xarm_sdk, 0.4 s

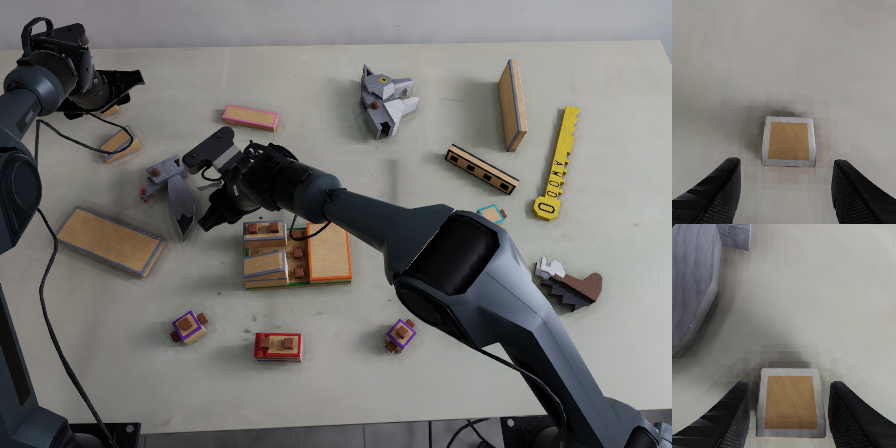R 392 140 25, 36 36 -86, 70 -71 0, 41. L 567 378 47, 45 20 -87, 39 -92 0, 52. Camera 4 0 717, 44 -3 -90, -2 -100 2
right.set_servo_cartesian([391.9, 139.6, 25.0, -179.7, -30.5, 44.6])
right.set_gripper_position(353)
left.set_servo_cartesian([567.5, 377.8, 46.6, -179.7, -29.5, 22.8])
left.set_gripper_position(441)

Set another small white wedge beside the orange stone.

right.set_servo_cartesian([381.6, 129.2, 48.6, -179.7, -30.3, 44.6])
right.set_gripper_position(377)
left.set_servo_cartesian([580.6, 382.0, 25.0, -180.0, -30.3, 22.5])
left.set_gripper_position(452)
